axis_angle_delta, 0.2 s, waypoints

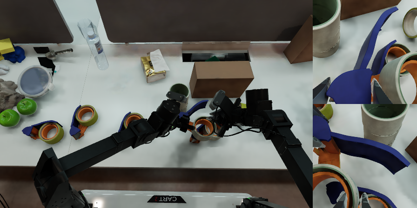R 319 -179 171, 37 60 -71, 83 -55 -3, 15. L 325 -67 157, 54 -51 -67, -48 -84 26, 40. Camera -2 5 852, 48 3 -88, 2 -100 -3

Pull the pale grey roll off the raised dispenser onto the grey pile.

right position: 0.1 0.1 -0.9; rotation: 0.50 -0.64 0.58 0.3; gripper: 1.4
left position: 0.0 0.0 0.0; gripper: 0.0
